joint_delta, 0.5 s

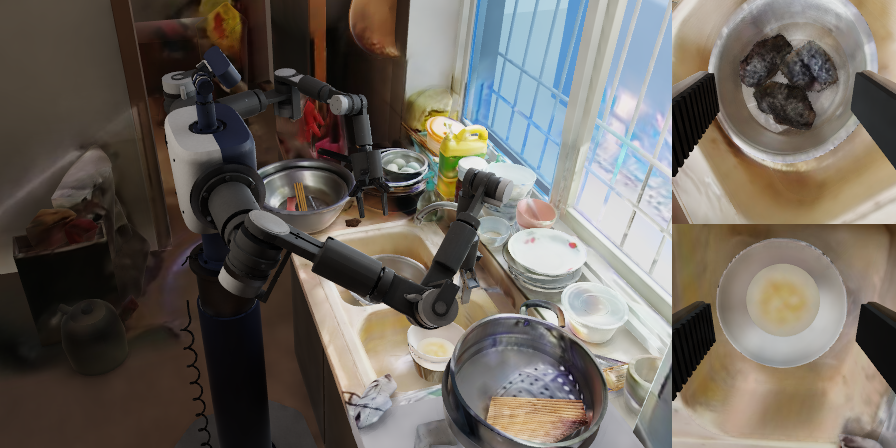R joints -29 58 57 -86 56 125 32, 518 -371 262, 0 -1 -100, -1 -100 1, 72. L joints 0 73 -1 -89 -105 62 67, 466 26 267, -6 -53 -85, -70 63 -34, 68. Camera -249 -1453 1358, 31 77 -56, 93 -37 0

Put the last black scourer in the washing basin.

done
